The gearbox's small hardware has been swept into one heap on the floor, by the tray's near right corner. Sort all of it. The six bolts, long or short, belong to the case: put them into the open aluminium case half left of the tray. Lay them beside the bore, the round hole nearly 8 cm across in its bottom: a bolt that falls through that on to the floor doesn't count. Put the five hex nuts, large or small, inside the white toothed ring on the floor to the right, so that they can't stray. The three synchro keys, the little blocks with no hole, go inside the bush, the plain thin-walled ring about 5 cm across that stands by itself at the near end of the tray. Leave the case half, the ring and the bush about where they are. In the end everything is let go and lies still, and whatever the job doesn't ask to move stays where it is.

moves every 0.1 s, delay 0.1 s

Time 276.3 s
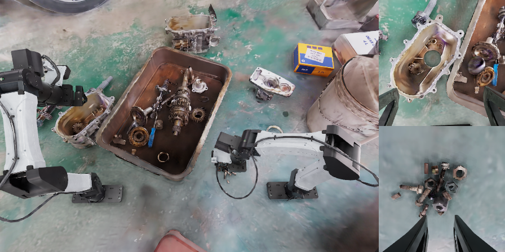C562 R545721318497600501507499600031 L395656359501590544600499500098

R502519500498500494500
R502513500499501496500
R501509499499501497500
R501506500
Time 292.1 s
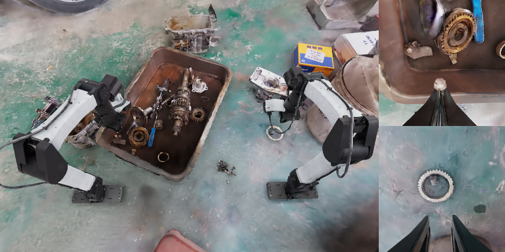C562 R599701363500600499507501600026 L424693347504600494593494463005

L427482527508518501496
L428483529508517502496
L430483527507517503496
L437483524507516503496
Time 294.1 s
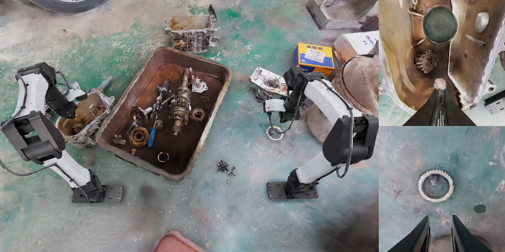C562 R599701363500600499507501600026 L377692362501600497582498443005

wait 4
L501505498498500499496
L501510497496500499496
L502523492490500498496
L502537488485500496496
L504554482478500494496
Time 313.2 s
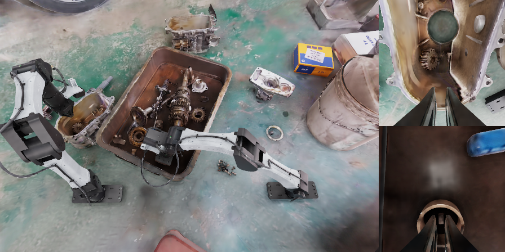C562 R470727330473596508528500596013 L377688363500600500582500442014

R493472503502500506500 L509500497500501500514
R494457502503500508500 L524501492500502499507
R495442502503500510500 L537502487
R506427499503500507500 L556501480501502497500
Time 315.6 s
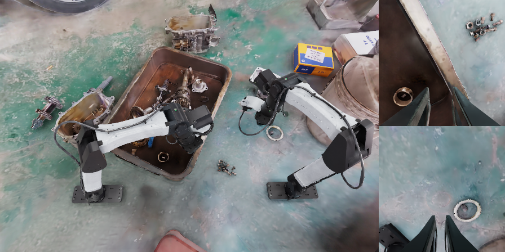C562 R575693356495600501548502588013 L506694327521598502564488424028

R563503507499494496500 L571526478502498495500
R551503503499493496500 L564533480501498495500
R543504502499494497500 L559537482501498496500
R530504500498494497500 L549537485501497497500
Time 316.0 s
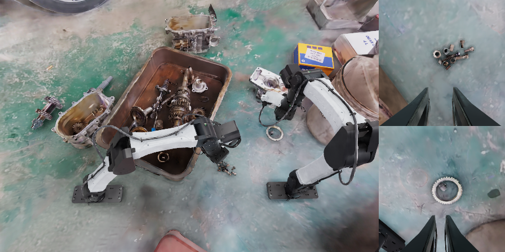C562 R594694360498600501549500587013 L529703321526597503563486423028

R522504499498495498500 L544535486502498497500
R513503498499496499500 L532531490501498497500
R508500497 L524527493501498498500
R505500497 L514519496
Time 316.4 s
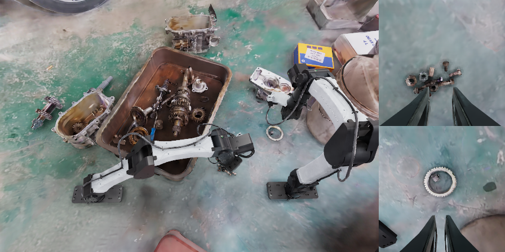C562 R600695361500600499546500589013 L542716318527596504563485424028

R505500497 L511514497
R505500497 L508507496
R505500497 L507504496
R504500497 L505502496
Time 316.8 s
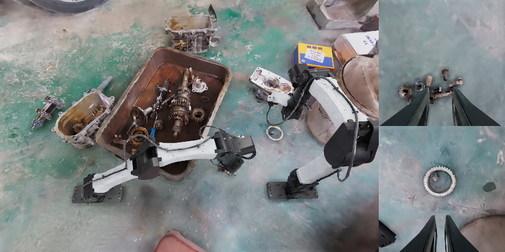C562 R600695361500600499545500589013 L544720318527596504564485425028

R502500497 L505503495
R501500497 L505503495
R501500497 L504503495
R501500497 L503503496
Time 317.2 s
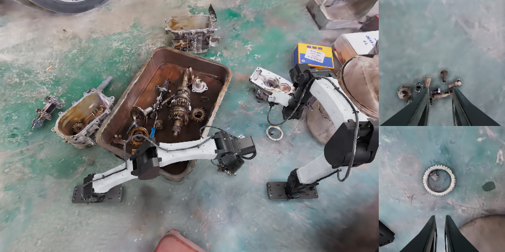C562 R601695361500600499545501590013 L545720318528596505564485425028

R500500498 L501502498
L500502500
hold
hold
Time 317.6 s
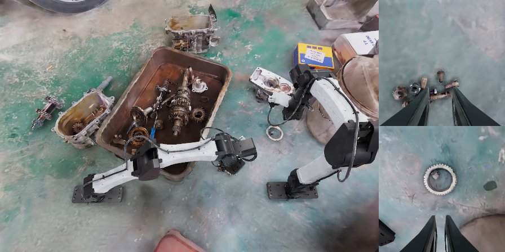C562 R601695361500600499545501589013 L545720317528596505564485425028

hold
hold
L502508500499498500492
L504515501499496500492
L504521501499497500500
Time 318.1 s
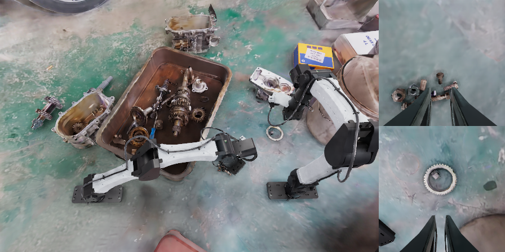C562 R601695360500600499545501589013 L546721317529595506565485425022

L504523501
L501520500
L498519499
L498513499
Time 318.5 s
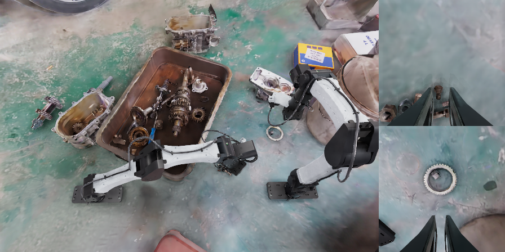C562 R601695360500600499545501589013 L549727317530595506566483427020

L498506499
L498503499
L498503500
L498503500
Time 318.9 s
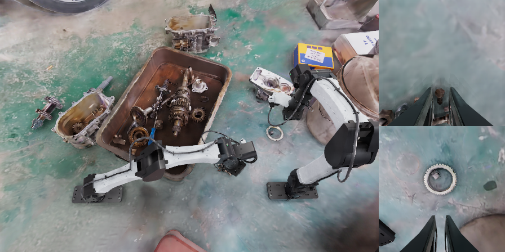C562 R601695360500600499545501589013 L549728317530595506566484427020

L498503499
L498503499
L498503499
L498503499
L498503499
L498503500
L498503499
L498502499
L498502499500500501480
L498502500500500501480
L498502500500500501492
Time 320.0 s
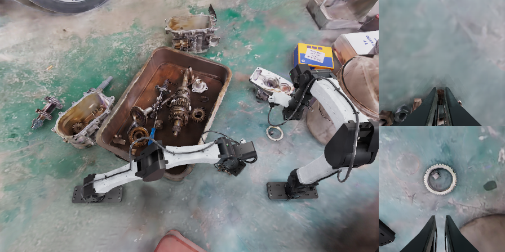C562 R601695360500600499545501589013 L549729317530595506566484427009

L498501499500500501492
L498501500500500501492
L498501500
hold
L498501499
hold
L501488500500500497492
L504474501500500495492
L505459501501500492492
L510443501502500488492
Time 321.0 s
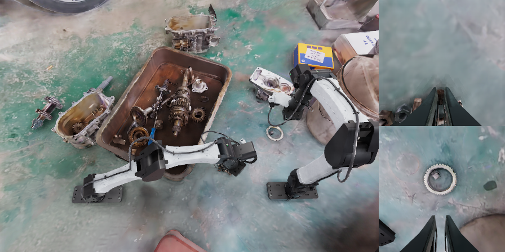C562 R601695360500600499545501589013 L549728317530595506566484427009

L503429503501500489492
L498417505501500490492
L484408511501500492492
L476402516501500491492
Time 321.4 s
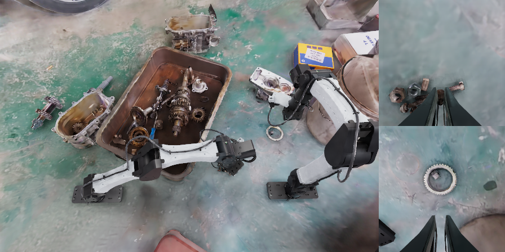C562 R601695360500600499545501589013 L543722316525597505567487427009

L459405523501499491492
L444417528500499492492
L433439529499499494492
L430456527499500495492
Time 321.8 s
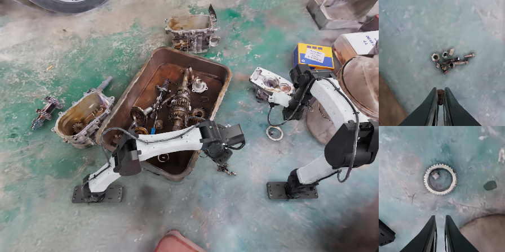C562 R601695360500600499545501589013 L526703322522597506570488429009

L430467524499500495492
L430470523500501495492
L431469524500501495492
L431469524501502494492
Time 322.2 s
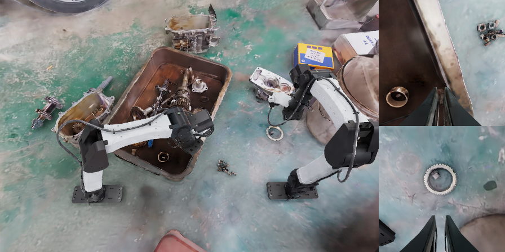C562 R601695360500600499545501589013 L499699329516599503574490433009

L430472524501502495492
L428475522501502496492
L429477522501503496492
L428479522502504496492
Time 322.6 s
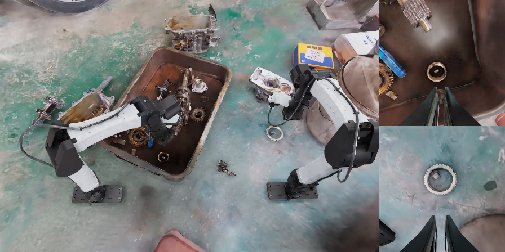C562 R601695360500600499545501589013 L472696337512599502578492437009

L429480522502504496492
L429481522503505497492
L429482522503505497492
L428484522504506498492
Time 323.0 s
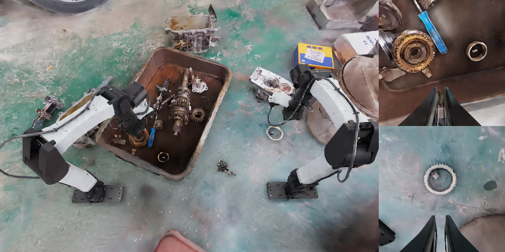C562 R601695360500600499545501589013 L445694344508600498581492442009

L428485522505507498492
L428485522506508499492
L426485523506508500492
L425484526507508502492
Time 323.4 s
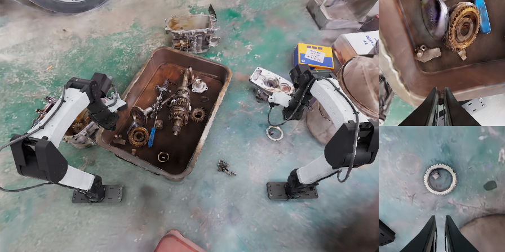C562 R601695360500600499545501589013 L418693349507600495584491446009

L425483530507508503492
L425485530507508504492
L432489526505508504492
L438492523504507504492
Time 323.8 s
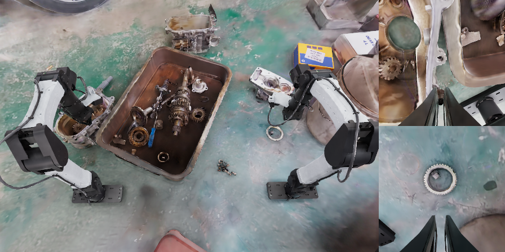C562 R601695360500600499545501589013 L393692355504600494585493447009

L453504515500507503492
L464514509496506502492
L479528500490505501492
L487538496486504500492
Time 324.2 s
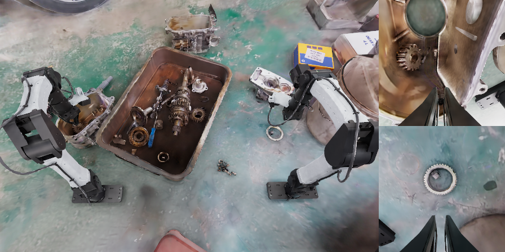C562 R601695360500600499545501589013 L379698357503599484583489445009

L493540492485503499492
L495540490485502499492
L496534496492501500492
L496529501498501501492
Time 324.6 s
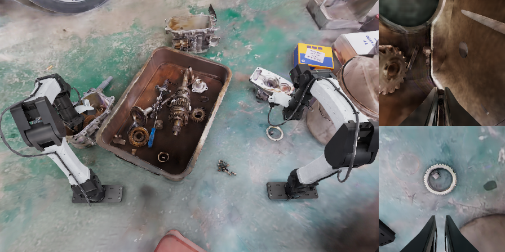C562 R601695360500600499545501589013 L378713352506593463581474448009

L496519504
L497512505
L497505506504500500492
L497501506504500500492
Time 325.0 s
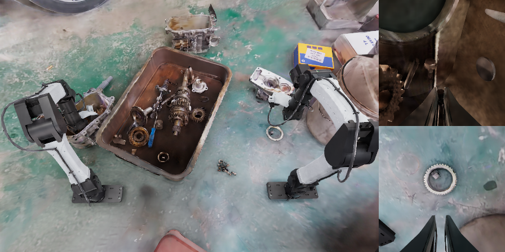C562 R601695360500600499545501589013 L378721351505591460581472448009

L497499507504500500492
L497498507504500500492
L497498507504500500492
L497498507505500501492
L498498507504500500492
L499497505503500500492
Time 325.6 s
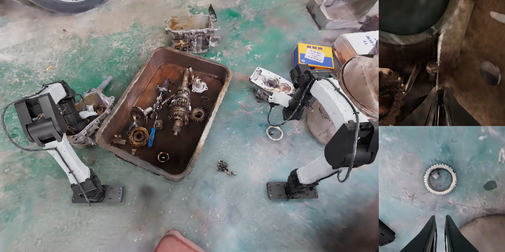C562 R601695360500600499545501589013 L377721352505592460581473448009

L499496504
L499496504
L499497503
L499496503
L499496503
L499497503
L499497503
L499497503
L499497503
L499497502
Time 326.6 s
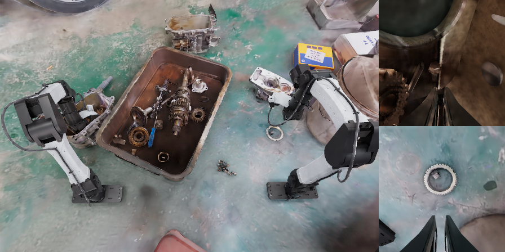C562 R601695360500600499545501589013 L377721352505592462581474447009

hold
hold
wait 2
L500500500500500500514
L500500500500500500509
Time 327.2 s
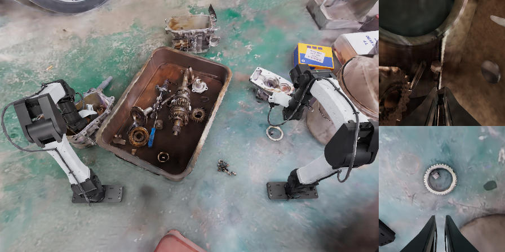C562 R601695360500600499545501589013 L377721353504593462581475447011

L500495500500500500506
L500490500
L500476502503500500500
L500464503506500500500
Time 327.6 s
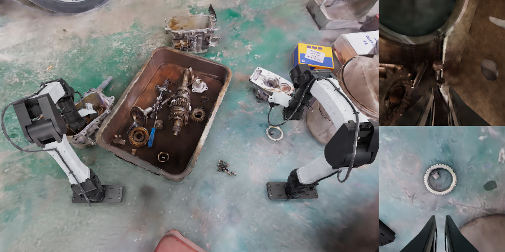C562 R601695360500600499545501589013 L377719354504593463581476447018

L499451510515500501500
L500444515521500502500
L505445514521501501511
L509450511519502499511
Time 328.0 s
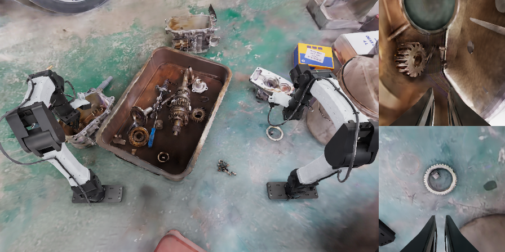C562 R601695360500600499545501589013 L375702358500598482582490443021

L522466502513504497506
L534477496509507496500
L554490486504511495500
L569502477499514493500
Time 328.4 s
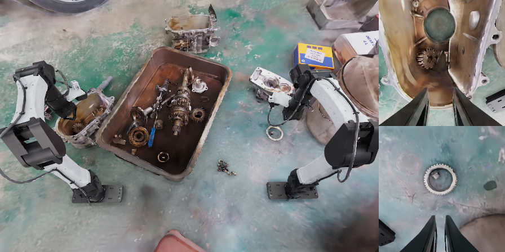C562 R601695360500600499545501589013 L381687360497600502579503438029

L578511471496515493500
L579513468495513493500
L580513467495512494500
L578512468496511494500
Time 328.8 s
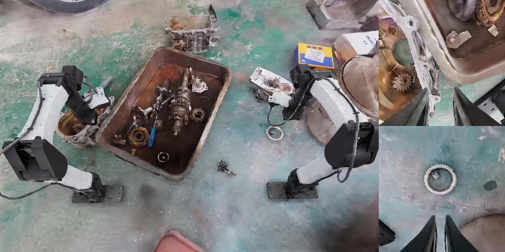C562 R601695360500600499545501589013 L406687353503600504562501422029

L577513469497511494500
L576514468496510495500
L576514467496509496500
L575514467496509497500
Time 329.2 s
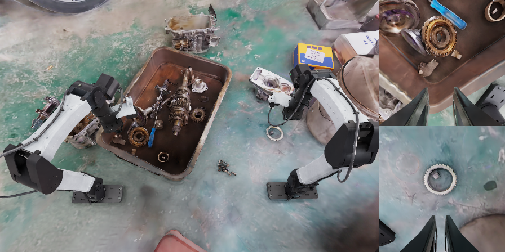C562 R601695360500600499545501589013 L433687346510599506544501410029

L573515467495508498500
L572517468495509499500
L574515472497509500500
L576512473498510499500
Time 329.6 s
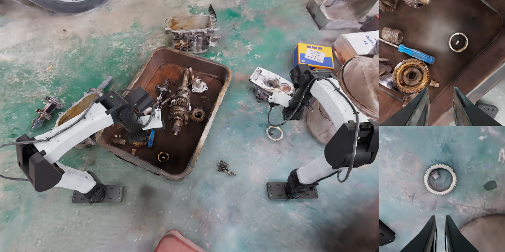C562 R601695360500600499545501589013 L459689336516599505526501404029

L576511474499510499500
L575513474500510500500
L574515473501511501500
L574517474502512501500
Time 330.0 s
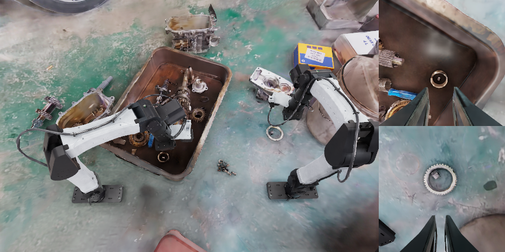C562 R601695360500600499545501589013 L486689328522598503509501400029

L573523475503512501500
L573528476504513501500
L571537476505514501500
L570543477506515501500
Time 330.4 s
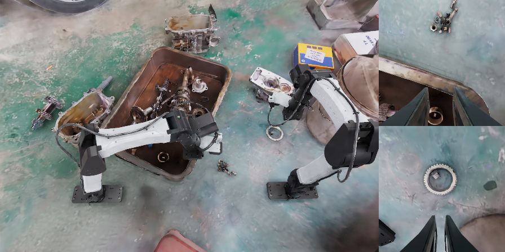C562 R601695360500600499545501589013 L512692320527596502493505400029

L563550478506515502500
L559554479507515503500
L550553481506514503500
L543551483506513503500
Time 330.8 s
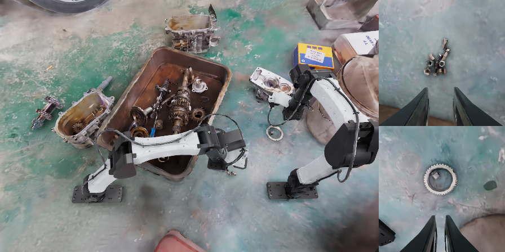C562 R601695360500600499545501589013 L535702314531595503477511403029

L530548488505509503500
L520547492504506504500
L511542495503504505500
L506537496502502505500
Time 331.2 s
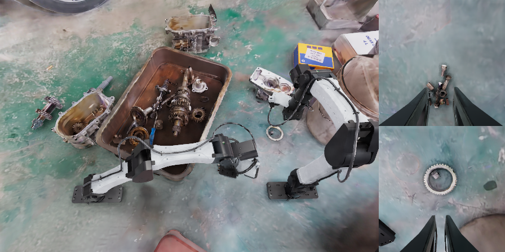C562 R601695360500600499545501589013 L546712311533594504469514406029

L502530496501502505500
L501526496501501504500
L500524495501501504500
L498525495501501505500
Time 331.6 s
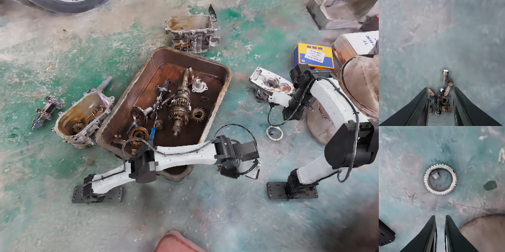C562 R601695360500600499545501589013 L547714311533594504468515406029

L497525495501501506500
L497525495501501505500
L497522495501501505500
L496515497501500504500
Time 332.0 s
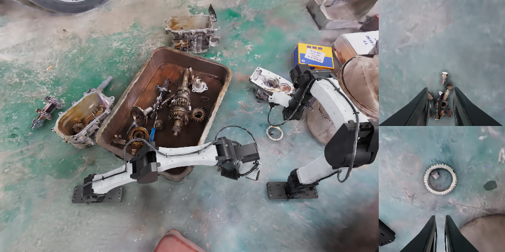C562 R601695360500600499545501589013 L548717311532595504467515407029

L497510499
L497506500
L498503500
L498501500
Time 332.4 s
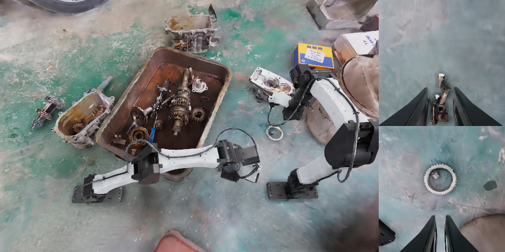C562 R601695360500600499545501589013 L547720310530595505466515407029

L498501500
L498501500
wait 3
L501508500499498500492
L504515500498496500492
L507520500498496499495
L509522501498497499500
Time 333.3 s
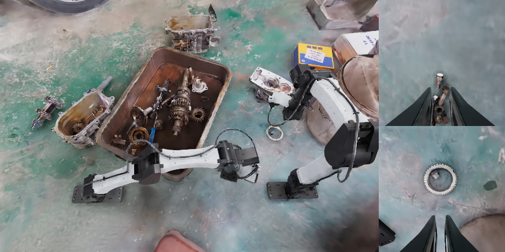C562 R601695360500600499545501589013 L547722310528596505467515407022

L508519501
L508514501
L510504501500499496500
L509502501500499496500
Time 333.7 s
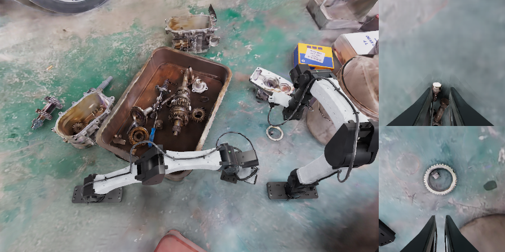C562 R601695360500600499545501589013 L548728310527596505468514406021

L506502501
L503503500
L503502500
L503502500
L503502500
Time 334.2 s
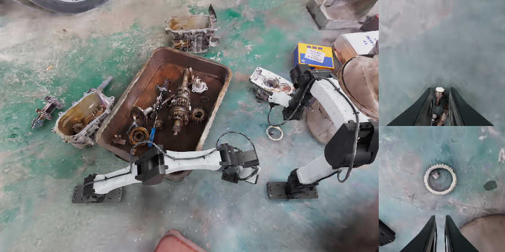C562 R601695360500600499545501589012 L549728311529596505468514406021

L501502500
L501502501
L500502501
L499502501
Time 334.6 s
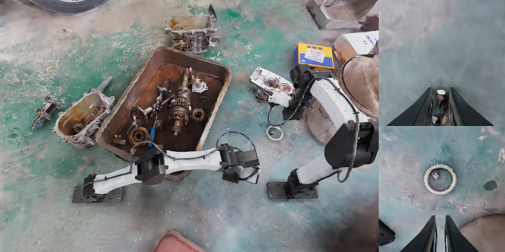C562 R601695360500600499545501589012 L550728311530595505469515406021

L499502500
L499502500
L499502500
L499502500
L499502500
L499502500
L499502500500500501479
L499502500500500501479
L500501501500500501492
L500501501500500500492
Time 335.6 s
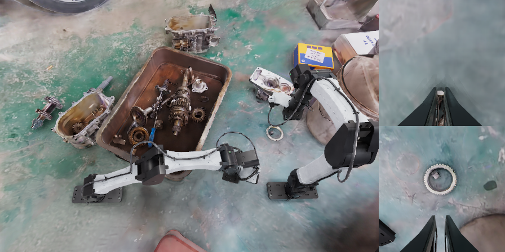C562 R601695360500600499545501589012 L550729310530595505469514406010

L500501500500500500492
hold
L502487501500500498491
L504474501501500495492
L507458501501500492492
L509443501501500488491
L503429503501500489492
L496415505501500490492
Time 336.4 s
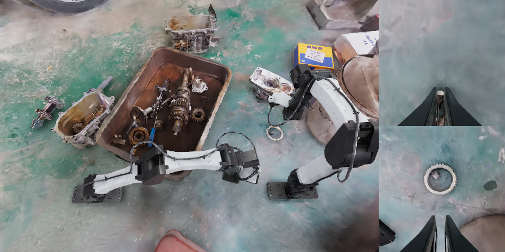C562 R601695360500600499545501589012 L549728310530595505469514406010

L480403510500498492492
L472395517500496492492
L454400524498492492492
L441415527497488493492
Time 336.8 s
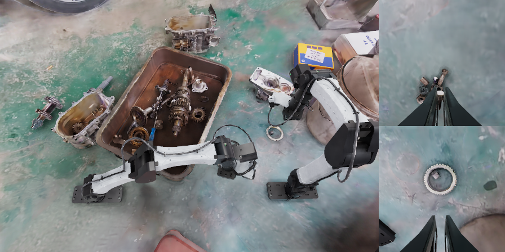C562 R601695360500600499545501589012 L540712312525597505471512405010

L430438527495485495492
L428452525495484495492
L426462524495483495492
L426466523495482495492
